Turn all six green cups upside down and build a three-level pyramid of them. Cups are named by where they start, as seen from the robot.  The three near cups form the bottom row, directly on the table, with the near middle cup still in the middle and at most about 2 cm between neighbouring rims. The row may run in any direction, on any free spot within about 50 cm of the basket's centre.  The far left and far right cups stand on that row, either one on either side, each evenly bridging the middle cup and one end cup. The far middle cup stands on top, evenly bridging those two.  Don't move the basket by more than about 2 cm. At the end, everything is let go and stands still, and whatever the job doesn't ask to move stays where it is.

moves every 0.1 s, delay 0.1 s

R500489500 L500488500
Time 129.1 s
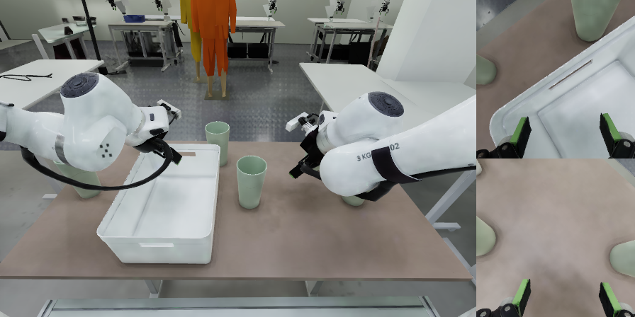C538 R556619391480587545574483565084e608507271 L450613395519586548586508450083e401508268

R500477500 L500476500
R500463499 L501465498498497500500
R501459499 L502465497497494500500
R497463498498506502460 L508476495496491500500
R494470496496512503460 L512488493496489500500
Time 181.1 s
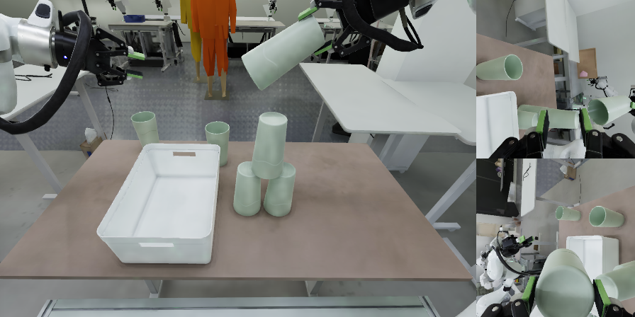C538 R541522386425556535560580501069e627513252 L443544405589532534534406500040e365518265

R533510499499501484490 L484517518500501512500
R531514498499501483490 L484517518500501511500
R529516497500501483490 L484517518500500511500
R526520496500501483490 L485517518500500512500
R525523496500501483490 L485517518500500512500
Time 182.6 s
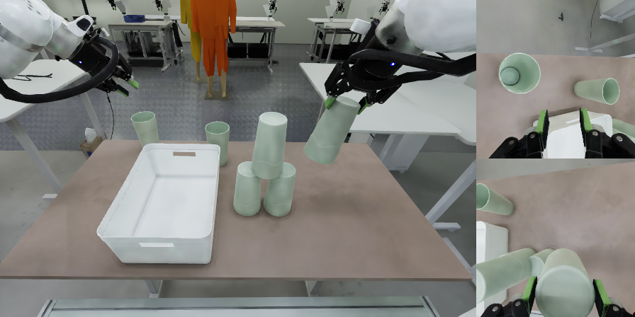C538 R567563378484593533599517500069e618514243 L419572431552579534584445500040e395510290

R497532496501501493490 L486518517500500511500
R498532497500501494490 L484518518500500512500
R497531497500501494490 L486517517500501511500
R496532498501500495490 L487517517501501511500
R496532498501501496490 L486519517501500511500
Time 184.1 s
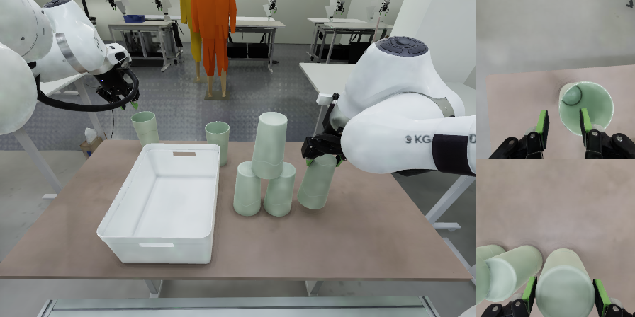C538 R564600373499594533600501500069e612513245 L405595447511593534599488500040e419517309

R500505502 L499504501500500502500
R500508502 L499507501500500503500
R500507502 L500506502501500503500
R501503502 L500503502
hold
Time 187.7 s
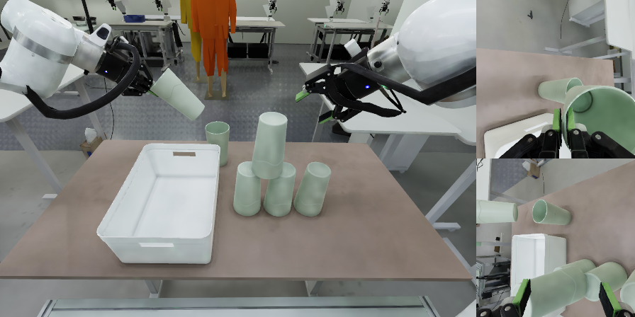C538 R548565385440571536576565500083e629513251 L442571428570564533568426500006e396509289

R478470516500499520500 L534473483501500482494
R478470515500499519500 L533472482500500482494
R478469516501499519500 L533471482500500482494
R477468516501499519500 L534471482501499482494
R478469517500499520500 L534472482501499482494
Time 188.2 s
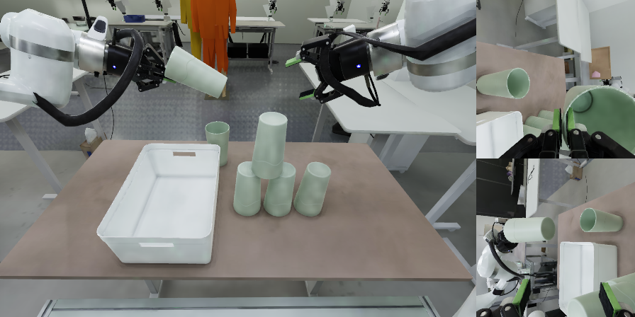C538 R535547394417543535547588501083e635513264 L461554418588535533537407500006e387510281

R479469516500499520500 L534472481500499481494
R480467516501500519500 L532471482500500481494
R481466515501500519500 L532471483501499482494
R481466515500500519500e501501526 L532471483500499482494
R485473513500500515500e500501521 L525476487500499486494
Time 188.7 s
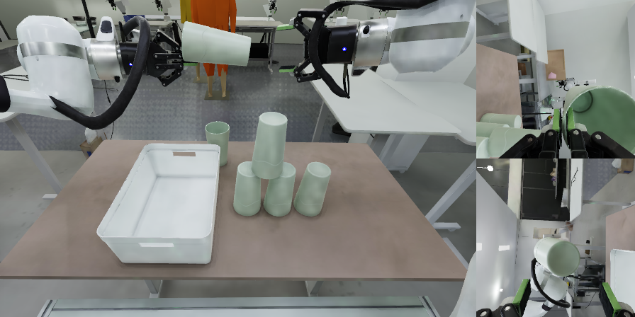C538 R525530402407512535513599501083e636512275 L479538408594503533503400500006e380511278

R489479510501500511500 L517483491501499491494
R495490504501500505500 L507491496500499496494
R498497502 L503498498
hold
hold
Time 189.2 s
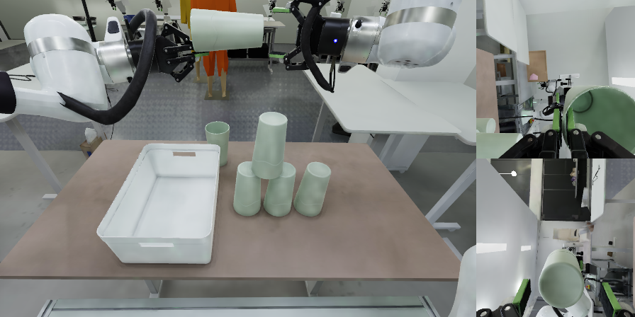C538 R521523405406500535501600502083e636513281 L485532404594493534492400500006e378512278

hold
R493499499
R485498498
R479498498
R478499499
R484499500
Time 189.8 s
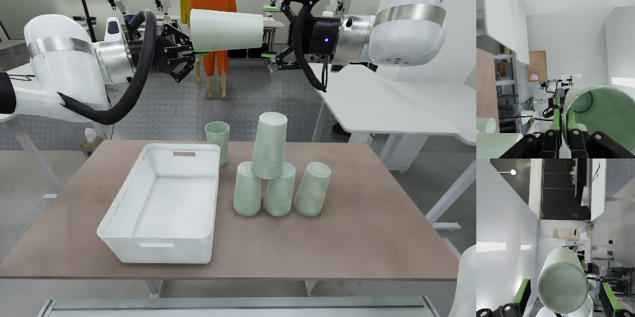C538 R515522404406500534501600501083e633512282 L485532404594493534492400500006e378512278

R488499501
R494499501500501500460
R495500500500501500460
R498500500500500500460
R499499500500500500460
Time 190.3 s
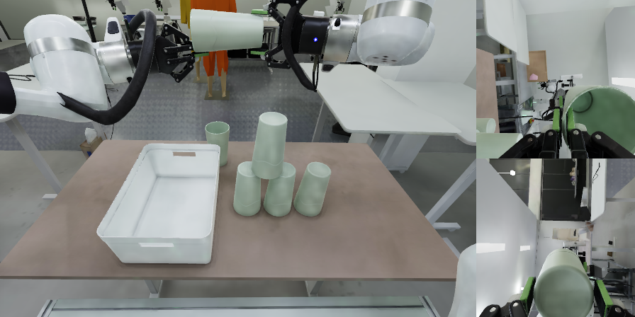C538 R510522404406501535501600502071e629511284 L485533404594493534492400500006e378512278

R499500500500500500460 L500499500500500500534
R500500500499500500460 L499499500500500500534
R501500499499500500460 L492500500500500500532
R503499498 L485501501500500500523
R516499492500500491490 L474502500500501501514
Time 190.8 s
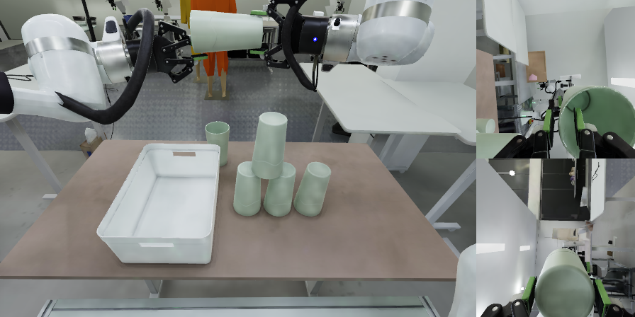C538 R510522404406501535501600501069e630511283 L483532405594492534491400500030e377512277

R528499486500500483490 L469502499500501502505
R535495484499500480490 L474510503500500510500
R533500485499500480490 L482517507500500517500
R532505489499500479490 L494523512499500520500
R531500489499500480490 L499526515499500519500
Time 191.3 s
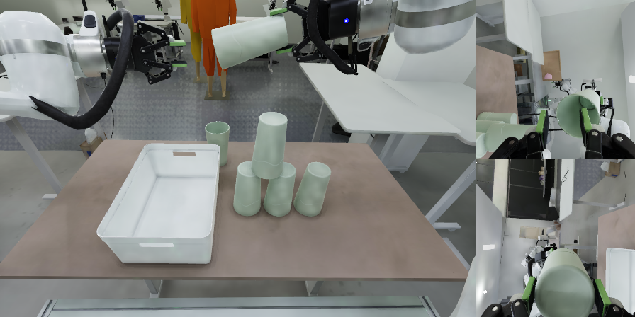C538 R524523399411529535532595502069e634512272 L471536406594506533507400499039e376512274

R532500490499500481490 L503530516499499519500
R532502492499500481490 L503528516500499519500
R531503492499500480490 L503527515500500519500
R532503492499501480490 L502527515499500519500
R531504491499501481490 L503527515499499519500
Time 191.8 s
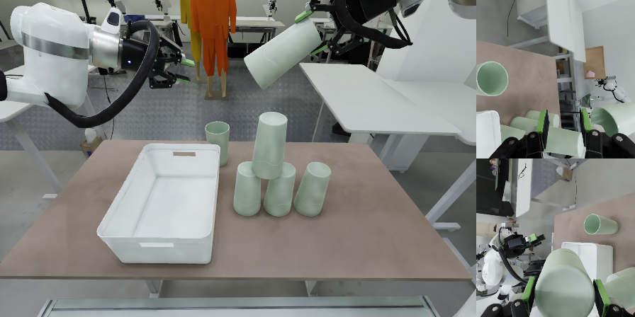C538 R540524395425557534561580501069e631512263 L472550413588534533537407498039e386510278

R530507491500500481490 L503526515500499519500
R529510489500500481490 L503527514500499519500
R527512488500501481490 L502527514499499519500
R521517485500500480490 L503527514500499519500
R516521484500500480490 L503527514500499519500
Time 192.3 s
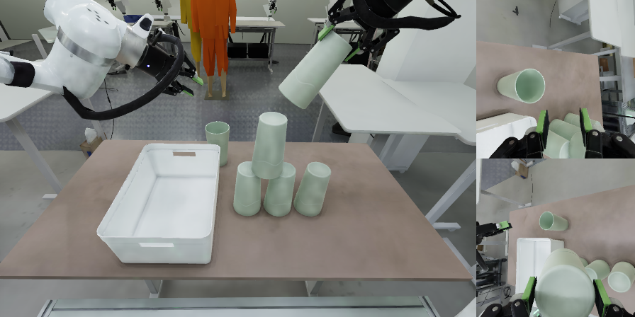C538 R557530389453581534587550501069e628511258 L474565420569564533569427498039e399509285

R506525482500501482490 L503528514500499519500
R499527481500501483490 L502527513500499519500
R492527481500500485490 L502527513500499519500
R490526484500500486490 L502528512500499519500
R489524487501500489490 L501526511500499517500
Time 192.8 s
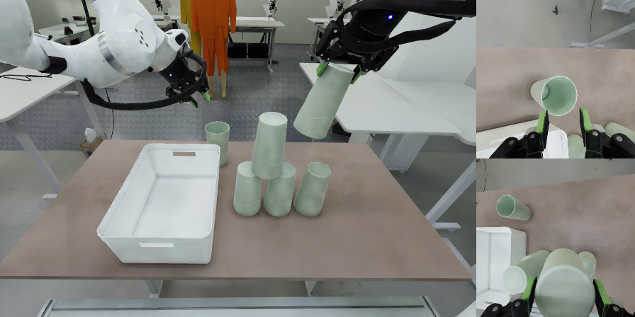C538 R558544380482592533598519500069e624512253 L477580426543584534589455498039e410510293

R489523488501501490490 L501524509500499516500
R491519491501501493490 L500519506500499513500
R493516494500500494490 L500516504500499511500
R495512496500500496490 L499513503500499509500
R496511497500500497490 L499512503500499508500
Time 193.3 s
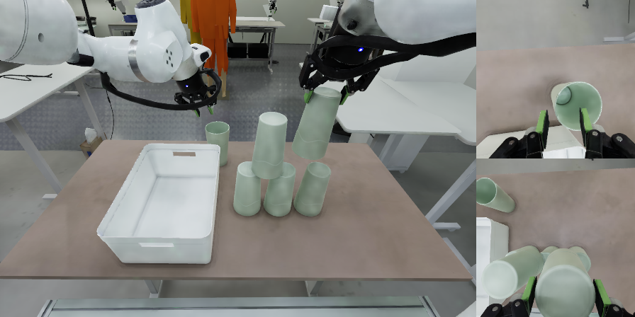C538 R553555375496594534600504500069e621511252 L477591429522592534597477498039e418513298

R497509497 L500509503500499506500
R497508499501500499490 L499508503500499505500
R498507499 L498507502500500505500
R498507499501500498490 L499507502500500505500
R500506499 L500507502500499504500
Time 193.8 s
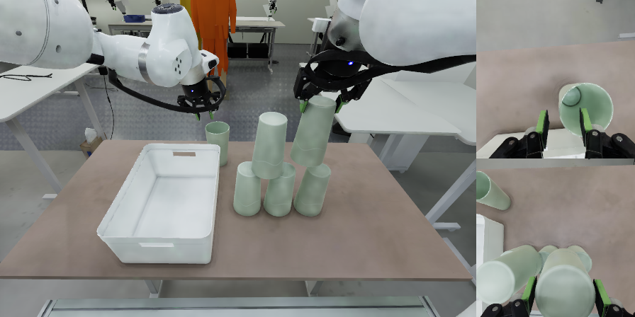C538 R552560374499594534600501500069e621511252 L477595429513593534599487498039e421514300

R499506500 L499507502501499504500
R499505500 L498505501501500503500
R499503500 L499504501
L499503502
L499503502
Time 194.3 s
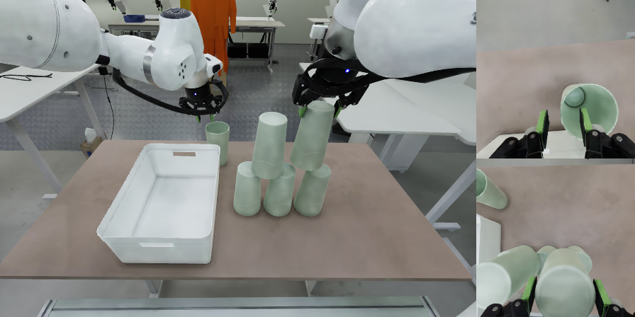C538 R552563374500594534600500500069e620511252 L477597430509594534600491498039e423515301

L499502501
L499502501
L499501501
L499501501
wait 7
R498507499 L500508501
R496513499 L500515501499499501500
R496516499 L500523501
R497514500 L502523501
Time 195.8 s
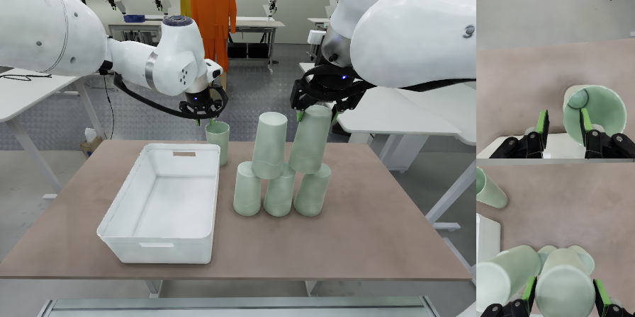C538 R551565374500594534600500500069e620511252 L477600430508594534600492499039e424515301

R499510500 L501520500
R500509500 L501516500
R500505501 L501509500500500499460
R500502501 L501505500500500499460
L501501500500501499464
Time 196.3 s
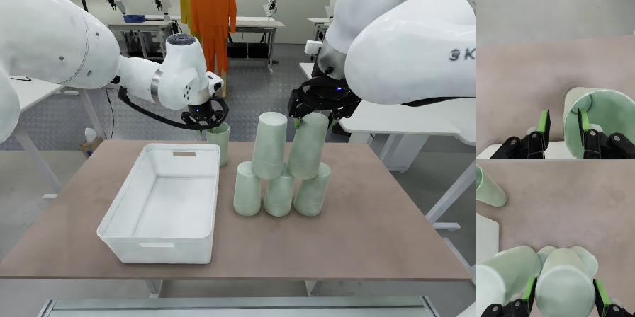C538 R550570374500594534600500500069e620511252 L477610430507594534600492500031e426517304

L501500499500501500474
R500501500500500500515 L501500499500500500483
R500501500500500500515 L501500499500500500492
R500500500500500500515 L500500499500500500494
R500499500500500500509 L500500499500500500494
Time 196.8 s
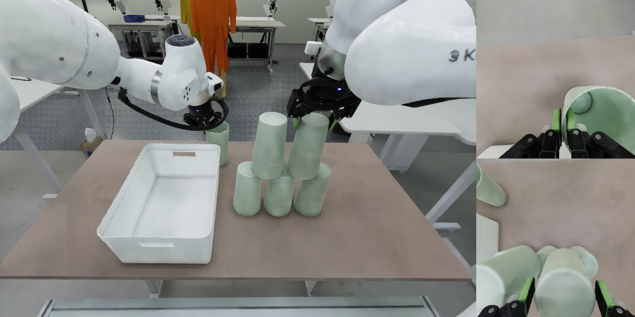C538 R550571373500594534600500500078e620511252 L477610430508594534600492500006e426517303

R500488500 L501491499500500498494
R500478500 L501482499500500496494
R500471499500500505500 L502471497499500489494
R499472499500500510500 L503468495499501484494
R499479500499499515500 L505467492499501481494
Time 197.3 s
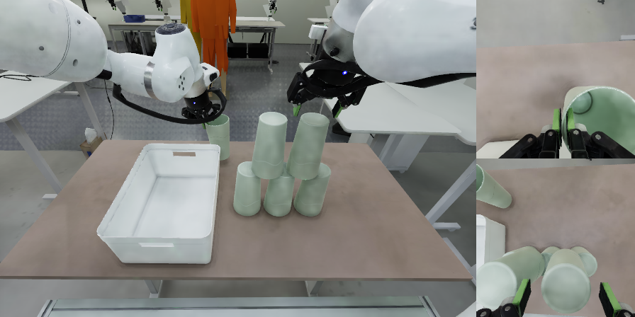C538 R550562374495593535600505499083e621512251 L478602430517592534598482500006e422515301

R496483501499499517500 L508468489500501480494
R494486503500499518500 L511469486500501481494
R494486503500499518500 L510470485500501481494
R494486502500499518500 L511470482500501481494
R494486504500499518500 L511470482500501481494
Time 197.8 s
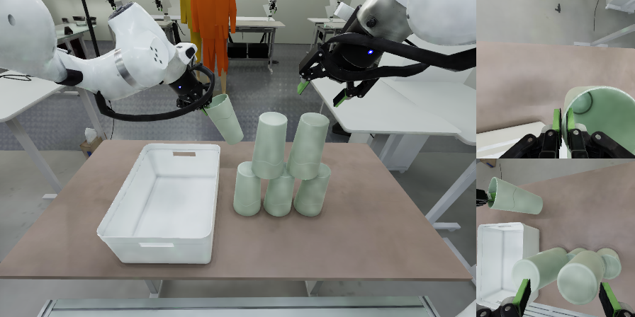C538 R548552375467588535593536499083e629514248 L481585424548581534586449500006e411510293

R493487504500499518500 L510471479500501481494
R492488504500499517500 L510472479501500482494
R492487505500499517500 L511472477501500482494
R491487505500499517500 L511473477500500482494
R492487505500498518500 L511473477500501482494
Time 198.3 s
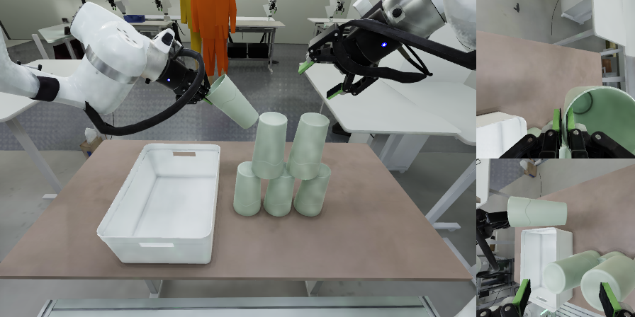C538 R545545378441573535578563499083e636517249 L487569414571561534565424501006e401508284

R491487505500499518500 L510473478501501482494
R491487506500499518500 L510472476501501482494
R491487506500499518500 L509472477501500482494
R491486507500499519500 L509472477500500482494
R491485507501499520500 L510473478501500482494
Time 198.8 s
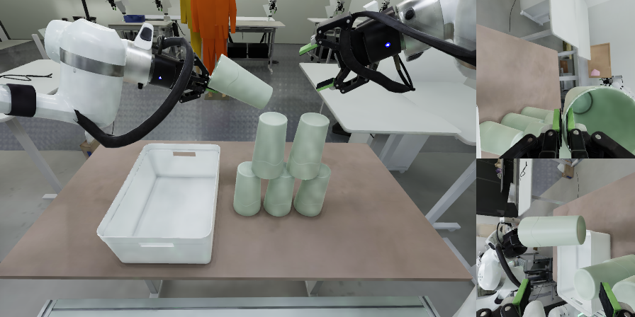C538 R540538382421550535553585499083e646519254 L491555402587535534537407501006e391509276

R490484507501499520500 L509474479501500483494
R491485507500499519500 L508474480501500483494
R492486506500499516500 L506477484501501486494
R493487505501499515500 L505481487501501488494
R494487505501499516500 L506480488500500488494
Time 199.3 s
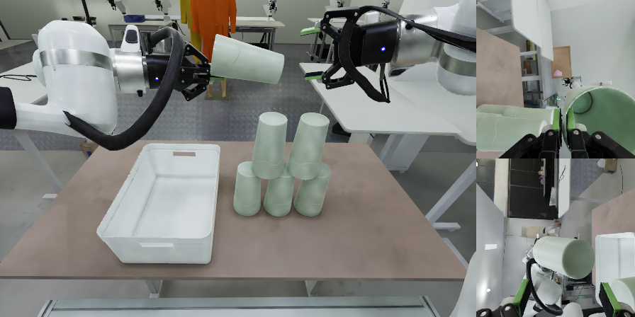C538 R536531385409522535524597500083e658525267 L495543393594509534510401500006e382510272

R494486506500500517500e527523540 L507477486500500487494
R494486505500500514500e522522537 L505479487501500489494
R494488504501500511500 L503484490501500492494
R497493502501499505500 L502491495501500496494
R499498502e502503505 L502495497
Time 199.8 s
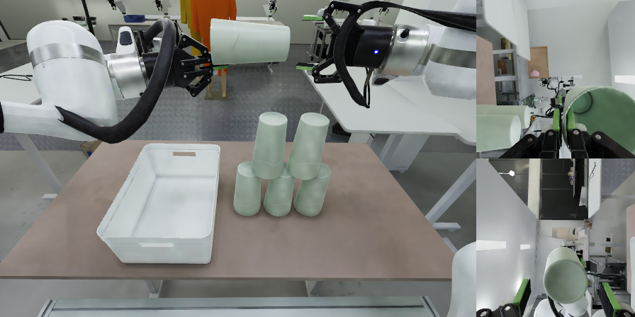C538 R534524387406500535501600500083e668535282 L497535388594494534493400500006e378512270

L500497499
L500497499
L500497499
L500497499
L500497499
L500498500
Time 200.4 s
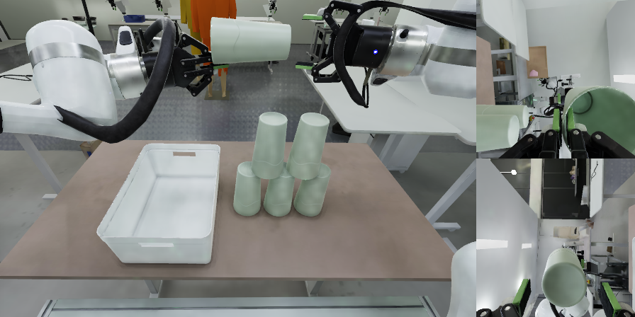C538 R534524387406500534500600501083e669535283 L498534387594493534493400500006e378512270

hold
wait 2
R493501499500501500500
R485501497
R479500497
R479499499500501501500
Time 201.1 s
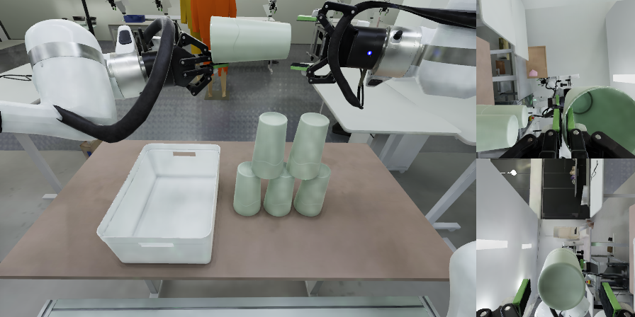C538 R530524386406500535500600500083e668535287 L498534387594493534492400500006e378512270

R485500502
R488500501
R494499500500501500460
R498499500500501500460
R499500500500500500460
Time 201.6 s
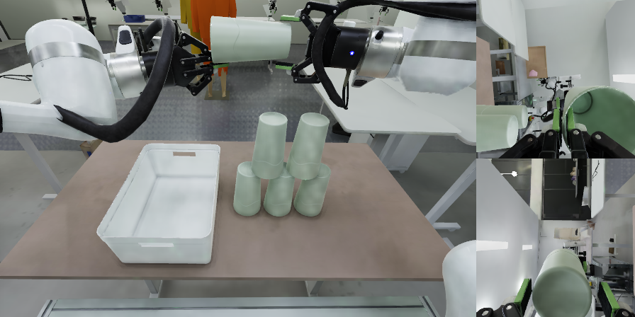C538 R523524387407500536500600500077e666536297 L498534387594493534492400500006e378512270

R499500499500500500460
R500501499500500500460 L500499499500500499534
R500501499500500500460 L499499499500500499534
R500501499500500500460 L492500499500500500532
L485502500499500501523
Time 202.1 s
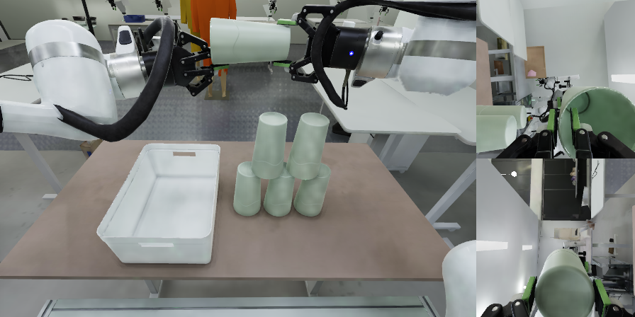C538 R523525386407500536500600500069e665535295 L497533387594492534491400499021e377512269

R505498497500500494490 L475502499499500501514
R509497495500500487490 L470502499500500500505
R512499493498500481490 L468503499
R512500491498500480490 L470503498
R513492491499500482490 L471503499
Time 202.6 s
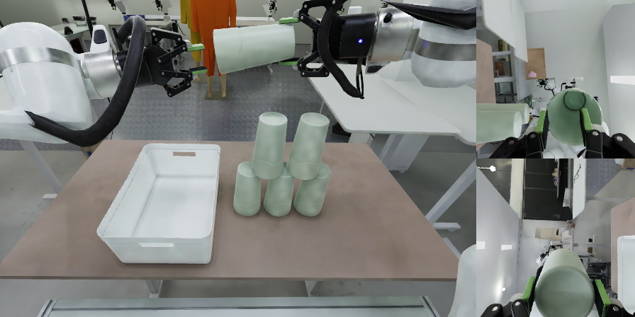C538 R525524385408517536519598501069e654522273 L484533388593491534491400500040e371515264

R512495493499500481490 L470502499
R508498494498501479490 L470503499
R508496494498501480490 L471503498
R509495494499501480490 L471503499500501501540
R509495494499501481490 L470503499500501501540
